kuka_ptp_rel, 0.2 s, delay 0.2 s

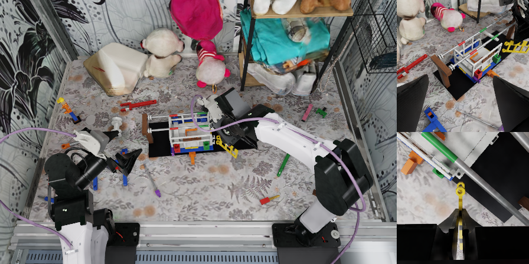R joints 38 94 69 -35 -4 -6, 289 -63 113, 36 37 -86, 72 -70 0, 5. L joints 12 20 23 -8 51 4, 215 220 241, 79 -61 -6, -61 -79 -3, 89. Camera -157 -10 963, 49 3 -87, 1 -100 -3

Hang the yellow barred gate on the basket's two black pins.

R: GRIP(0.0)
L: PTP_REL {A1 -0.54, A2 -0.08, A3 -0.29, A4 0.03, A5 -0.51, A6 0.25}
L: GRIP(90.2)
